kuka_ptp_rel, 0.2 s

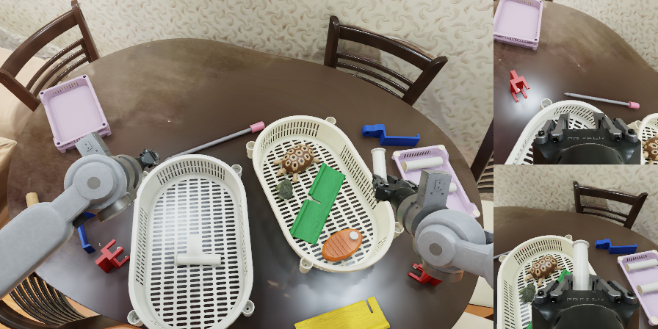R joints -29 -22 -39 137 112 5 37, 392 -447 270, 74 -21 -64, -33 -94 -7, 26. L joints 2 -50 43 -102 -132 9 -64, 608 45 248, 61 -24 -76, 12 -92 38, 39. Camera 66 -25 1026, 50 -16 -85, -30 -95 0

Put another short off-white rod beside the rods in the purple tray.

R: PTP_REL {A1 1.13, A2 7.79, A3 2.31, A4 -5.45, A5 6.32, A6 3.07, A7 14.22}
R: GRIP(0.0)
L: GRIP(39.7)
